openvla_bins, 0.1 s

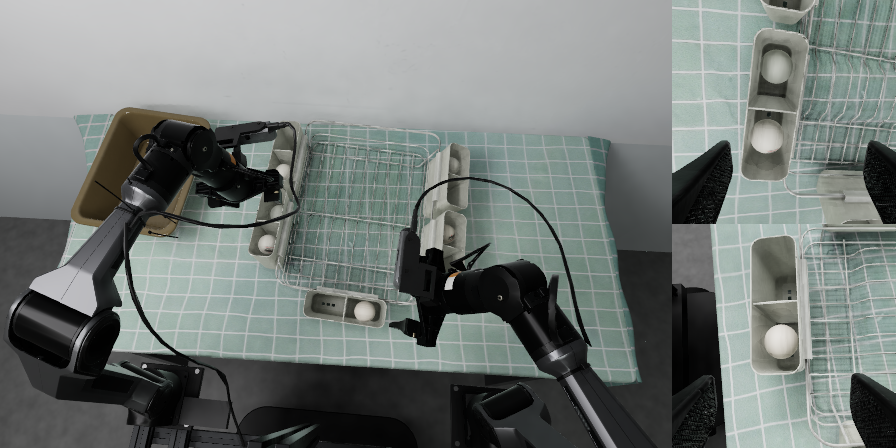R 105 124 703, -48 25 84, 17 -91 37, 73. L -141 -46 771, 23 24 94, 97 -9 -21, 73. Camera 908, 0 -40 -92

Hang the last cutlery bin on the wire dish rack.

done
